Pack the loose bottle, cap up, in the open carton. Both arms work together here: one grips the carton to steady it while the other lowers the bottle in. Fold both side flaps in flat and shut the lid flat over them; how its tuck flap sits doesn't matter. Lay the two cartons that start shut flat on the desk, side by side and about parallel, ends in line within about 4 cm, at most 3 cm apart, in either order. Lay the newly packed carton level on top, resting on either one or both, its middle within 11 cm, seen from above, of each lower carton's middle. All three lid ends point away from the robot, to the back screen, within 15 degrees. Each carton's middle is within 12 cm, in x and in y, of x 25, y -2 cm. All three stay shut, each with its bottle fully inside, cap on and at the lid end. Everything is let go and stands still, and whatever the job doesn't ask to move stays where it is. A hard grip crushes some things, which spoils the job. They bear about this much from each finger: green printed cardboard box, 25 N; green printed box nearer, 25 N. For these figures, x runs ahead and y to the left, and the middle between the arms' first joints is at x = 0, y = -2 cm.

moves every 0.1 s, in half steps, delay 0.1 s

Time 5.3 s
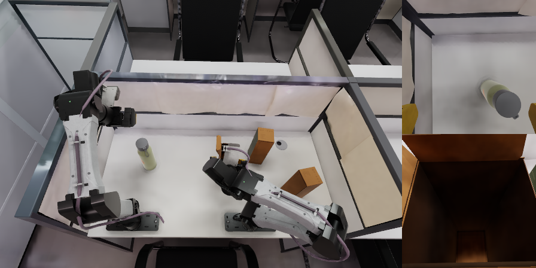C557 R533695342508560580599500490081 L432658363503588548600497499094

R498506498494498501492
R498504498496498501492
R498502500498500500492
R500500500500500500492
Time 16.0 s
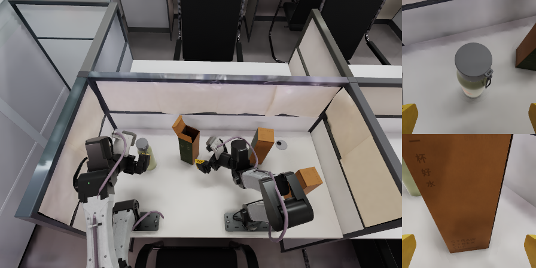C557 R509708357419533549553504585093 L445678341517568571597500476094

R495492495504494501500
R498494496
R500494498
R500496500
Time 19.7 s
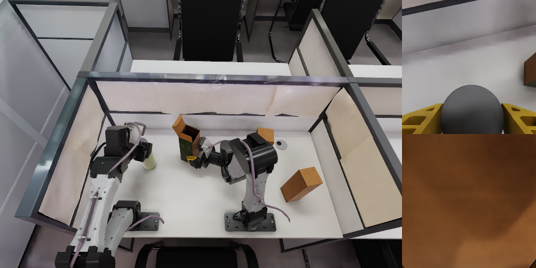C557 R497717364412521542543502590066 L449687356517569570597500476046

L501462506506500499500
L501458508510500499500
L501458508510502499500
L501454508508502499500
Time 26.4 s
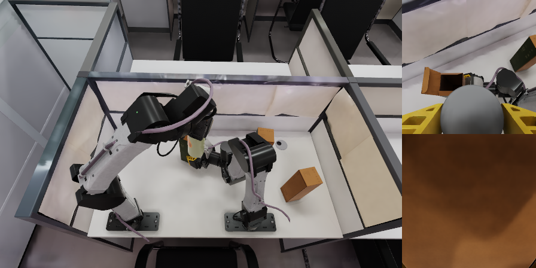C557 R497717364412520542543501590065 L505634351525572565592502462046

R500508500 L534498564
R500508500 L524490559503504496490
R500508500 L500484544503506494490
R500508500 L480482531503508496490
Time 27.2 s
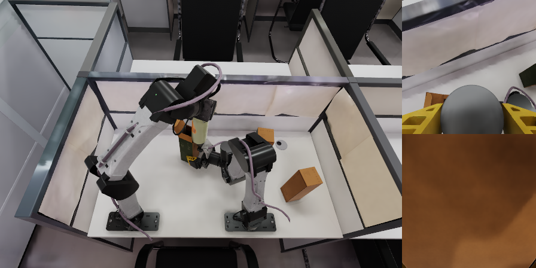C557 R497717364412520542543501590065 L505637365525572565593500464046

R500508500 L457484510504508499490
R500508500 L453484514504508501490
R500508500 L455484514504508501490
R500508500 L459482513504508499490
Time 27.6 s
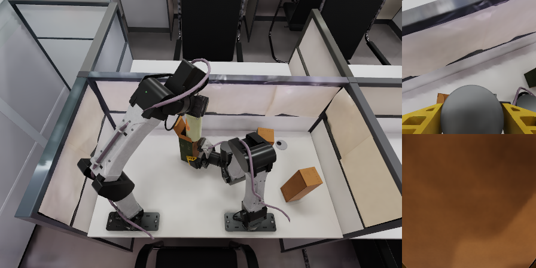C557 R497717364412520542543501590065 L499637368524572565594501465046

R500508500 L483484490510512501490
R500508500 L504482467518514502490
R500508500 L509482444531514508490
R500508500 L508482436540508513490
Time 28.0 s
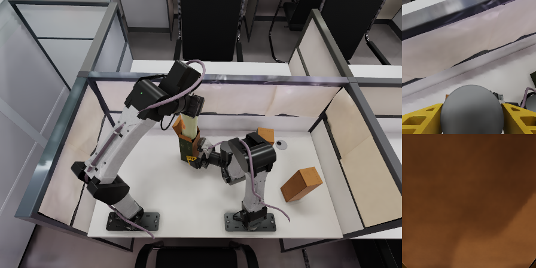C557 R497717364412520542543501590065 L500638365524567570592508460046

R500508500 L500484434546504514490
R500508500 L498488436548500514490
R500508500 L493492446544498512490
R500508500 L491494459538496511490
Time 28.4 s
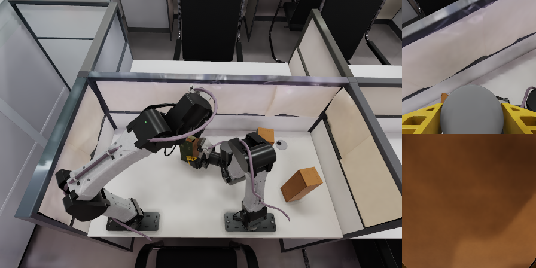C557 R497717364412520542543501590065 L503639355523551583589524461046

R500508500 L487498475525496507490
R500508500 L484500486517496504490
R500508500 L484496488510496501490
R500508500 L488490485508498499490
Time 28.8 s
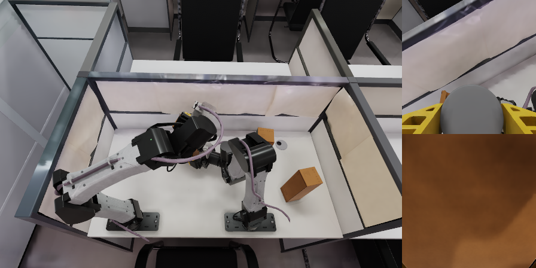C557 R497717364412520542543501590065 L503643352520547586588530463046

R500508500 L492488483508498499490
R500508500 L495492478506498497490
R500508500 L497496476
R500508500 L499500476
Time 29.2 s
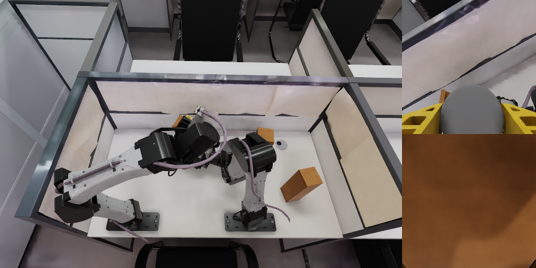C557 R497717364411520542543500590065 L504643350519544588588533465046

R500508500 L489502489497498494490
R500508502 L480504501493496491490
R502508502494502499500 L482502514487498490490
R502508502494502499500 L485500522480500488490
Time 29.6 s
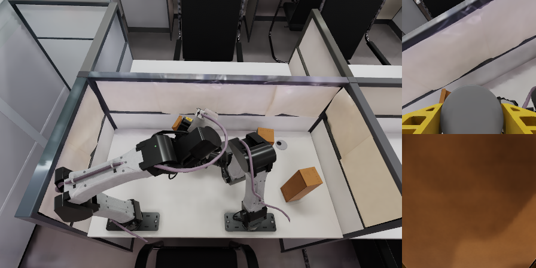C557 R497717364411520542543500590065 L503643351518545588590529467046

R500506502 L483500539470504486490
R500506502 L480504549464504485490
R500506502 L489506540468506490490
R500506502 L492508533473508493490
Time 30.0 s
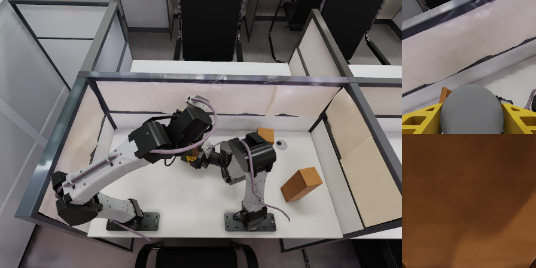C557 R497717364411520542543500590066 L499643358520555581593516466046

R500506500 L492508529477508495490
R500506500 L491506527479508495490
R502506502 L493498523483510496490
R502506502 L494492519487510496490
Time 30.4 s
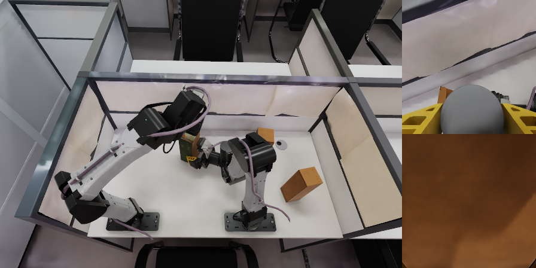C557 R496717364411520542543500590065 L497647363522565573593508465046

R502506500 L494486513491510495490
R500506500 L496484513491510495490
R500506500 L500484512491510495490
R500506500 L502484512491512493490
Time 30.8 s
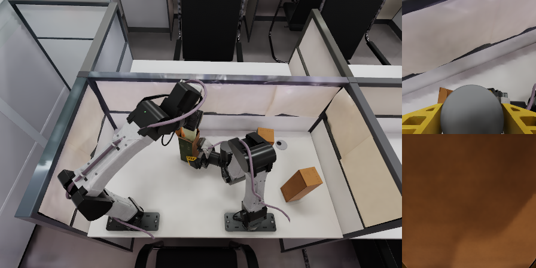C557 R496717364411520542543500590065 L497648366523570568593504464046

R500506500 L501484510493512493490
R502506500 L502480504497512494490
R502506502 L504478499499510496490
R502506502 L506478497501510496490
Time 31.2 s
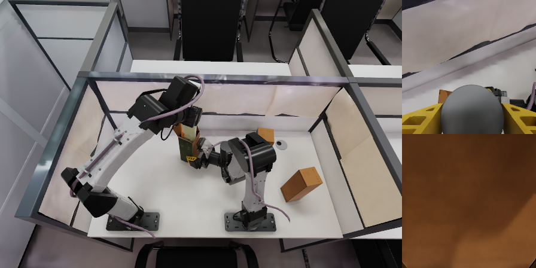C557 R496717364411520542543500590065 L496649367525572565593502462046

R500506500 L504476498501508496490
R500506500 L503476496503508496490
R500506500 L503476496503508494490
R500506500 L501480496503506496490
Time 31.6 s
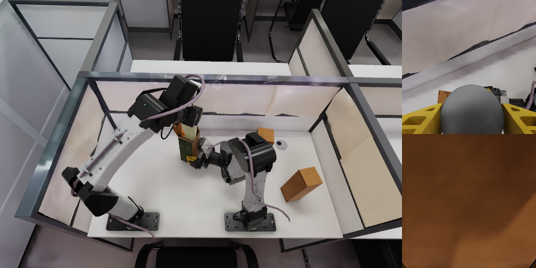C557 R496717364411520542543500590065 L497648367527572564592502460046

R500506500 L499482496503504496490
R502506502 L499484496
R502506502 L498490498
R500506500 L498490498
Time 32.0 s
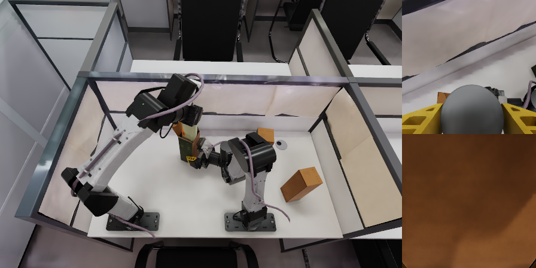C557 R496717364411520542543500590065 L497647367528572564591502459046

R500506500 L498492496
R500506500 L499492496
R502506502 L500494498
R502506502
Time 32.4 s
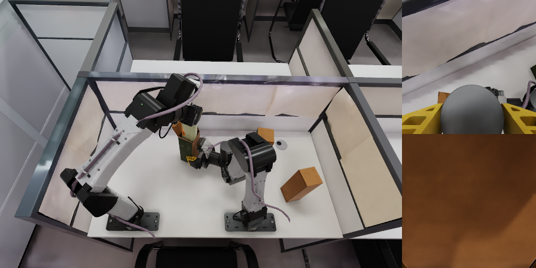C557 R496717364411520542543500590065 L497646367529571565591501459046

R500506500
R500506500
R500506500
R500506500 L498524496
R500506500 L493546493
R502506502 L493578491
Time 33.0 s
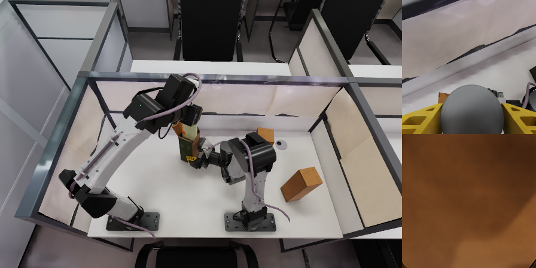C557 R497717364411520542543501590065 L496648366531568567591500459046

R502506502 L497602494493500505490
R500504500 L500604498491500507490
R500506500 L500606498491500507490
R500506500 L497604494493500505490
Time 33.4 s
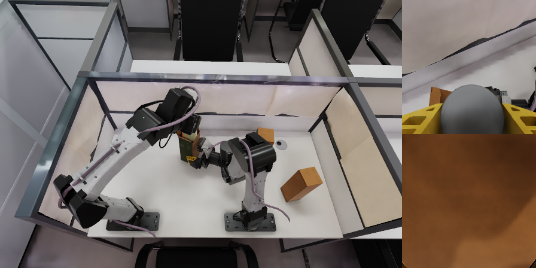C557 R497717364411520542543501590065 L496662367530569566591500459046

R500506500 L495580493495500505490
R500506500 L495574493495498505490
R502506502 L495572495494498503490
R502506502 L493576493495498505490
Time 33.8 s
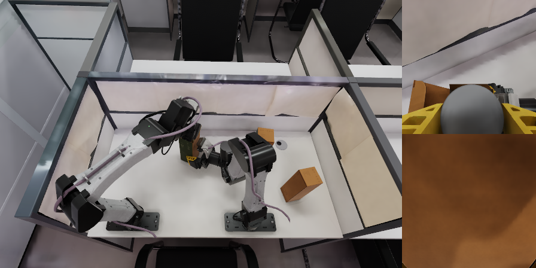C557 R497717364411520542543501590065 L496671367530568566591500458046

R500506500 L495578495493498505490
R500506500 L495572495495498505490
R500506500 L493566493495498505490
R500506500 L493550493495498505490
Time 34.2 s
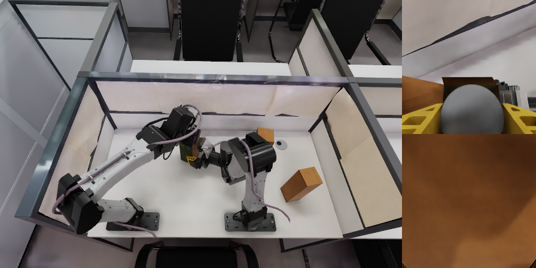C557 R497717364411520542543501590065 L496679367530569566591500458046

R500504500 L491534493495498505490
R502506500 L493524493496498502514
R502506502 L493522495496498502510
R500506500 L493524493495498505506
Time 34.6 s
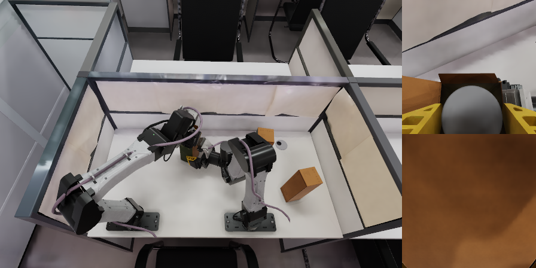C557 R497717364411520542543501590066 L497678367531567567591499458056

R500506500 L491536491491498507500
R500504500 L495516489491500507500
R502504500 L496490484491500505500
R502504500 L499464474492502503500
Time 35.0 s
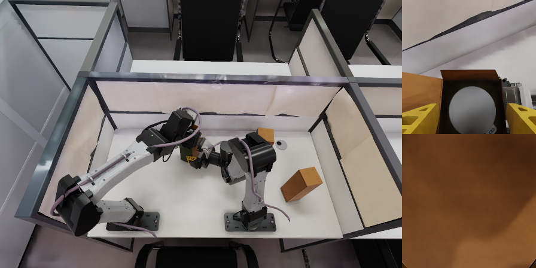C557 R497717364411520542543501590066 L494680364528572563591501459056

R500504500 L506440467496504501500
R500504500 L501448462498504498500
R500504500 L495458464499500496500
R502504500 L490470469
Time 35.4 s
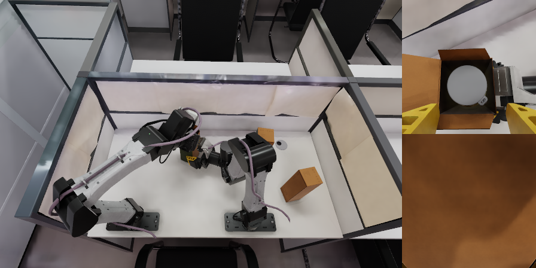C557 R497717364411520542543501590065 L493675357528575560590500457056

R502504502 L493474475500498498500
R502504500 L493478481
R500504500 L494482487500498500500
R500504500 L495484489500496500500
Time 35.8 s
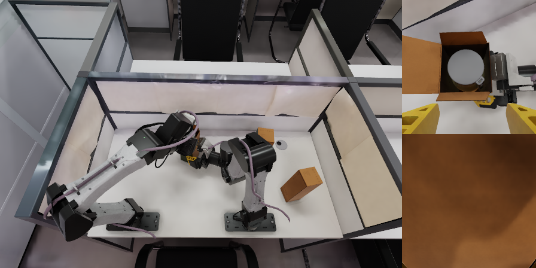C557 R497717364411520542543501590065 L492675354527577558590500457056

R500506500 L493486489498496500500
R500504500 L491484491498496500500
R502504500 L493484493
R502504502 L498482496
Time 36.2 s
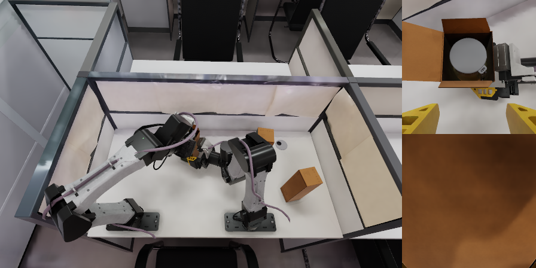C557 R497717364411520542543501590065 L490675352525578557591500459056

R502504500 L500482498
R500504500 L500486500
R500504500 L500486500
R500504500 L500486500
R500504500 L500486500
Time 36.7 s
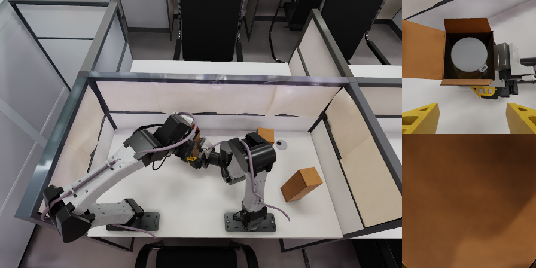C557 R497717364411520542543501590065 L490675352525578557591500459056

R500504500 L502486502
R502504500 L502490502
R502504500 L502496500
R500504500
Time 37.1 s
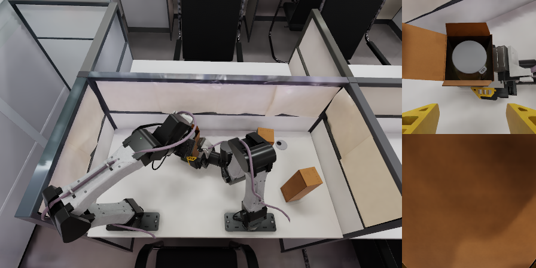C557 R497717364411520542543501590065 L490673352526577558591500459056

R500504500
R502504500
R502504502
R502504500 L495526495498500502460
R500504500 L489550491497500504460
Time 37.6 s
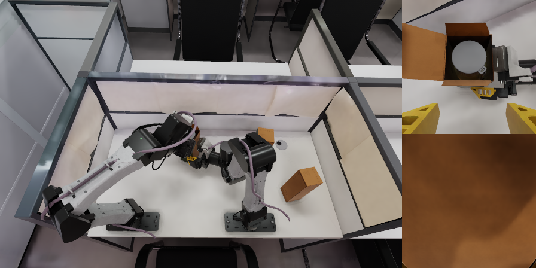C557 R497717364411520542543501590065 L490673352526577558591500459035

R500504500 L487568496495498507472
R500504500 L490574503495498507490
R500504500 L502546528495496505500
R500504500 L508524545495496505500
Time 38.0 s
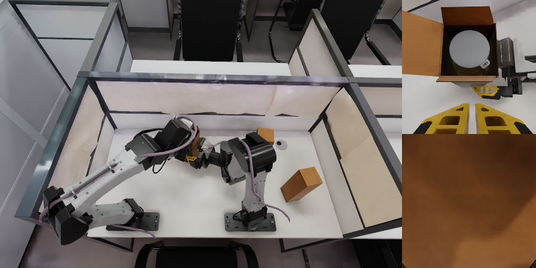C557 R497717364411520542543501590065 L490680352525578558591501460004

R502504500 L515518557491498507500
R502504500 L524510557489502505500
R502504500 L524514549486504504500
R500504500 L521524542483506506500
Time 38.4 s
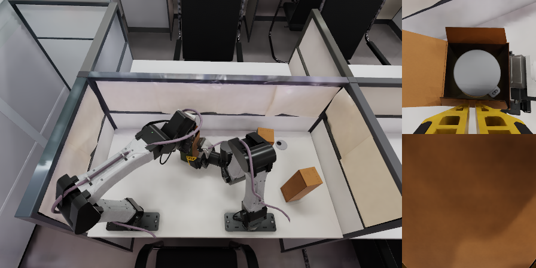C557 R497717364411520542543501590065 L492681361521581555593502463004

R500504500 L516534530483506506500
R500504500 L513540525487506506500
R500504500 L506532513490506503500
R500504500 L503530506490506503500
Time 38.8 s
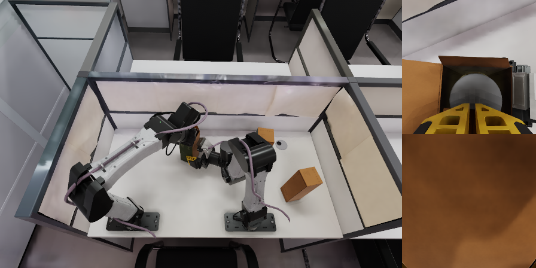C557 R497717364411520542543501590065 L494683365519584551593501463004

R502504500 L503512508487506506500
R502504502 L505494511483504506500
R502504500 L509474521479504509500
R500504500 L514458530481504507500
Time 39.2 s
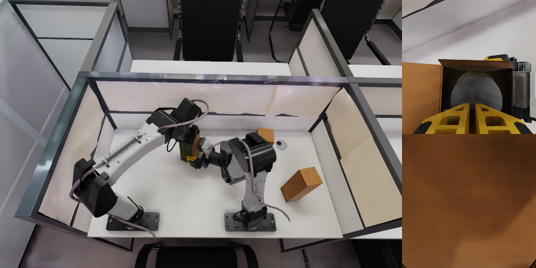C557 R497717364411520542543501590065 L494681365516588544593502463004

R500504500 L527476555477504507500
R500504500 L533500570473504508500
R500504500 L531520565475506507500
R502504500 L527534553473506508500
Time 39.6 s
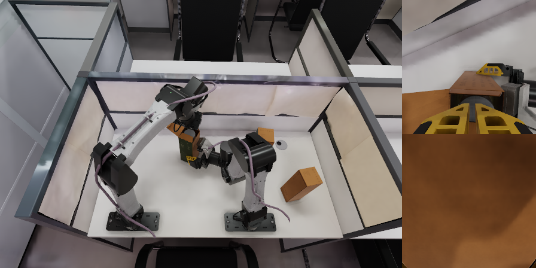C557 R497717364411520542543501590065 L498676375509594532593503463004

R502504502 L522534546473506508500
R502504500 L514550530473504508500
R500504500 L503570510471504508500
R500504500 L496540482480506503500
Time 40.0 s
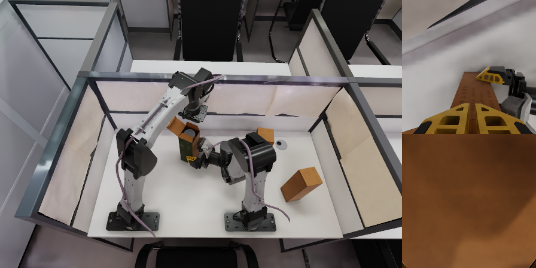C557 R497717364411520542543501590065 L500682379504598520593504462004

R500504500 L494502469490506497500
R502504500 L490502455494506497500
R502504500 L487504447496508497500
R500504500 L490516457499506496500
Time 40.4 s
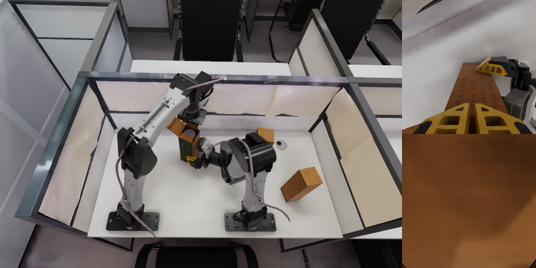C557 R497717364411520542543501590065 L498682374505598518592503461004

R500504500 L496528468499506496500
R502504500 L497540476498504498500
R502504500 L495544478498504498500
R500504500 L495536480
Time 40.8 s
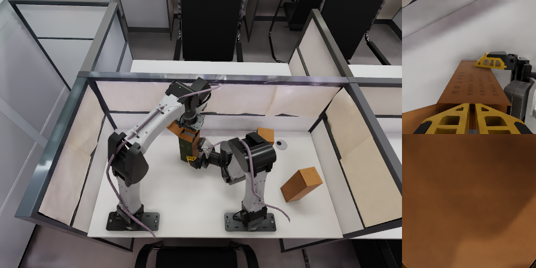C557 R497717364411520542543501590065 L498683372509597523592501460004

R500504500 L495534480492504503500
R502504500 L496514482496502502500
R502504502 L498492484502502500500
R500504500 L486472486509502495540
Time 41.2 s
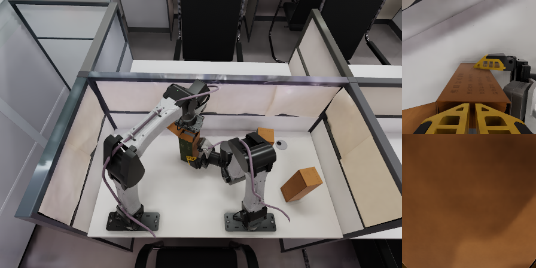C557 R497717364411520542543501590065 L498683371509597524591501460004

R500504500 L472454489517500492540
R500504500 L446446501525498489540
R500504500 L427450513531498488533
R500504500 L431462515527500490521
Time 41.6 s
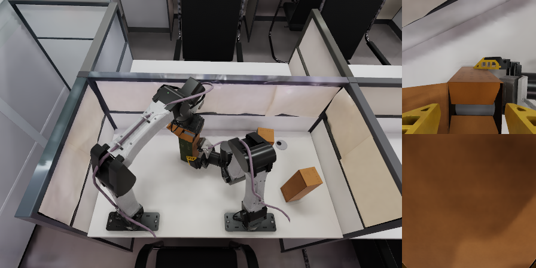C557 R497717364411520542543501590065 L491671371518590541593499462072

R502504500 L453468508523506493506
R502504502 L480490503512510498500
R502504500 L490508499504508501500
R500504500 L494522499499506504500
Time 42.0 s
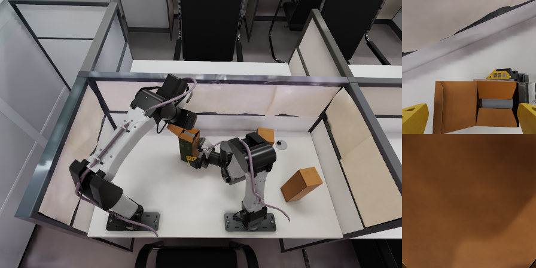C557 R497717364411520542543501590065 L488666372521585549592500461075

R500504500 L494522499496506502500
R500504500 L494518501496504502500
R500504500 L494516501
R500504500 L498514498
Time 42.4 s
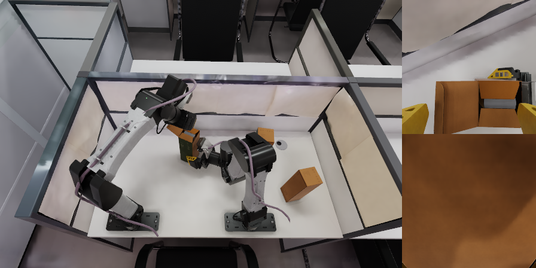C557 R497717364411520542543501590065 L487668372520586548592501460075

R502504500 L500510498
R502504502
R502504500
R500504500
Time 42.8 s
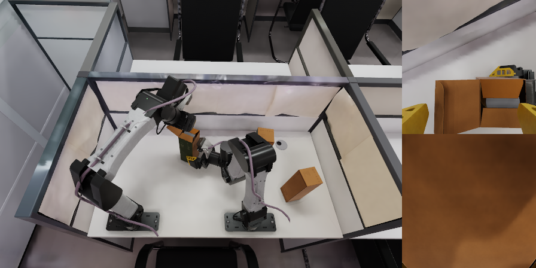C557 R497717364411520542543501590065 L487669372520586547591501459075

R500504500
R500504500 L478508501498500500500
R500504500 L458518501494500503500
R502504500 L462544499492502503500
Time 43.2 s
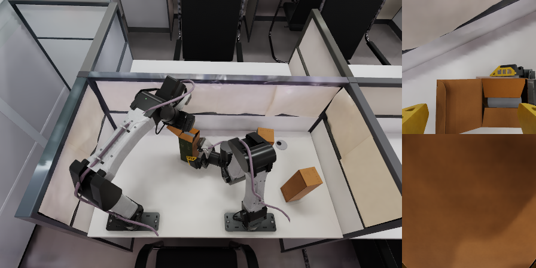C557 R497717364411520542543501590065 L483671373519587546592501461075

R502504500 L479566497493504505500
R502504500 L495556495492504503500
R500504500 L516544486492506503500
R500504500 L538534483496506502500
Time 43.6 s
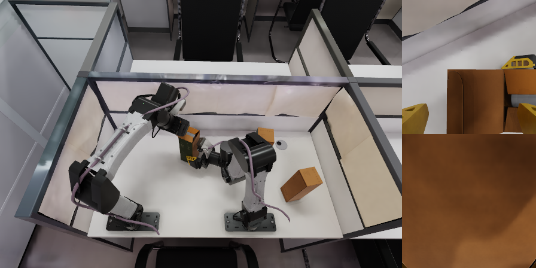C557 R497717364411520542543501590065 L481679372518589543591501459075

R500504500 L548506482496504501500
R502504500 L551478485
R502504500 L555458487
R500504500 L568452483
